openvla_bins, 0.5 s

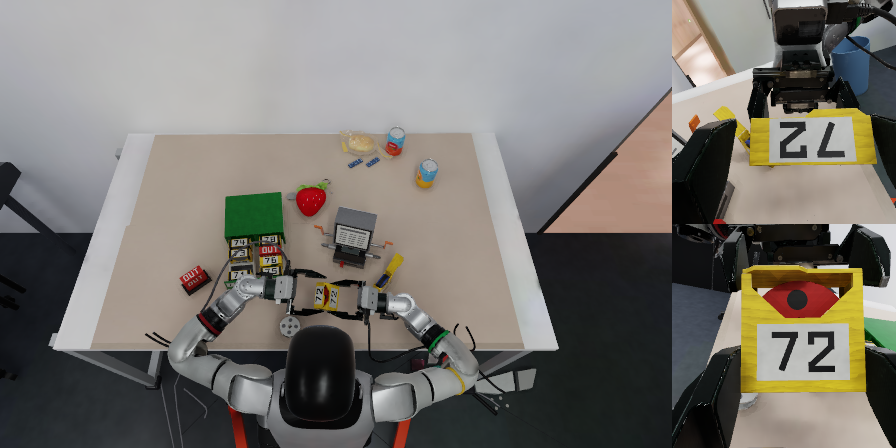R -8 181 977, -99 -8 7, 10 -96 28, 62. L -35 165 944, 99 11 11, -7 96 -26, 74. Camera 1107, 2 -51 -86

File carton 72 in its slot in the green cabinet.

128 128 128 128 128 128 178 128 128 128 129 128 128 189
